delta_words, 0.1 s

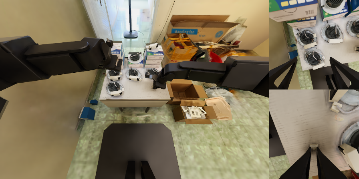R 139 450 284, -25 97 5, 21 0 98, 14. L -131 318 326, 6 94 33, 98 0 -18, 94. Base. Camera 463, 0 86 51, 100 0 0

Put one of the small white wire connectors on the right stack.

R left 2 up 8 away 1 tipaway 0 close 5 L open 2 B500500500
